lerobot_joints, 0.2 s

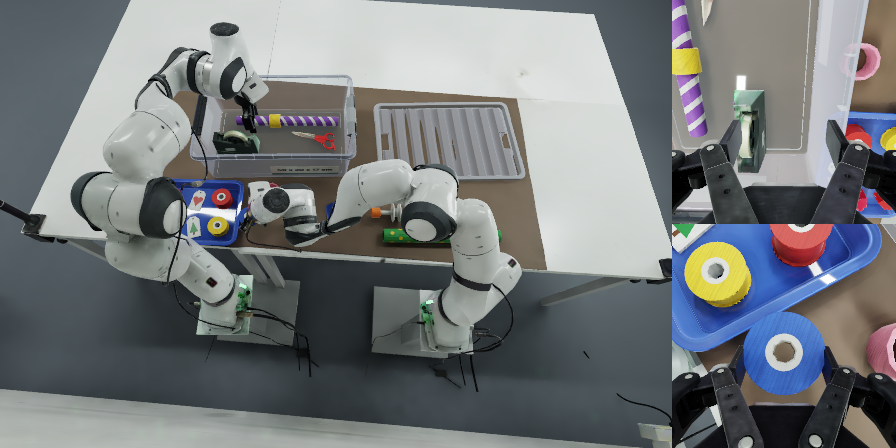R joints 43 34 30 -101 -48 155 42, 236 324 59, 20 45 -87, 90 -44 -1, 69. L joints -37 -11 21 -116 3 107 70, 501 316 251, 0 0 -100, -99 -11 0, 72. Camera -240 -4 1171, 39 2 -92, 7 -100 1
{"right_j1.pos": 43.0, "right_j2.pos": 34.2, "right_j3.pos": 30.2, "right_j4.pos": -101.3, "right_j5.pos": -48.4, "right_j6.pos": 155.4, "right_j7.pos": 42.5, "right_grip.pos": 78, "left_j1.pos": -37.1, "left_j2.pos": -11.3, "left_j3.pos": 20.9, "left_j4.pos": -116.0, "left_j5.pos": 3.2, "left_j6.pos": 106.9, "left_j7.pos": 70.2, "left_grip.pos": 82}

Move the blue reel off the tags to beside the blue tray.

{"right_j1.pos": 43.8, "right_j2.pos": 31.6, "right_j3.pos": 27.1, "right_j4.pos": -107.5, "right_j5.pos": -53.0, "right_j6.pos": 160.0, "right_j7.pos": 48.4, "right_grip.pos": 33, "left_j1.pos": -37.1, "left_j2.pos": -11.3, "left_j3.pos": 20.9, "left_j4.pos": -116.0, "left_j5.pos": 3.2, "left_j6.pos": 106.9, "left_j7.pos": 70.2, "left_grip.pos": 82}
